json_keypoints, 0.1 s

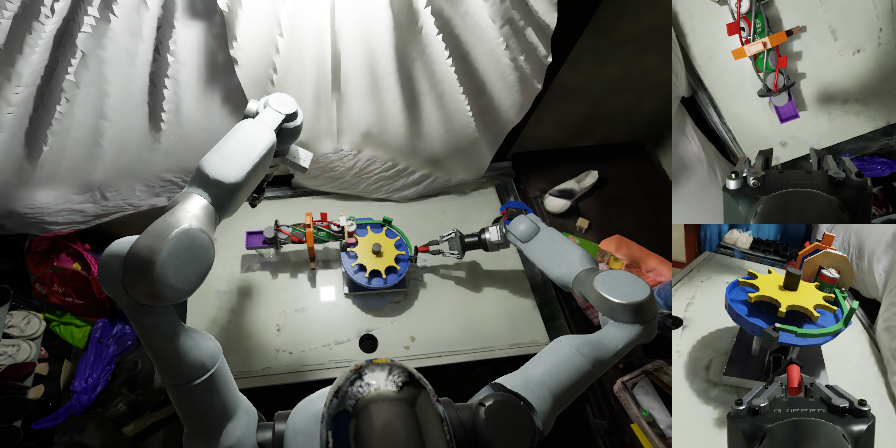R 490 -258 107, 13 86 -50, 97 0 25, 17. L 543 207 382, 6 28 -96, -94 34 4, 45. Camera 14 46 1230, 46 -3 -89, -8 -100 0
{"right": {"points": [475.1, -360.6, 167.1, 472.6, -258.0, 102.3, 508.3, -257.9, 111.5]}, "left": {"points": [535.1, 173.5, 497.0, 511.9, 218.4, 383.4, 573.3, 196.3, 380.9]}}

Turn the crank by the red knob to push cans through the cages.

{"right": {"points": [484.1, -362.8, 163.6, 490.2, -260.0, 101.2, 509.5, -260.1, 106.2]}, "left": {"points": [535.0, 173.5, 497.0, 512.1, 218.4, 383.4, 573.1, 196.4, 380.9]}}
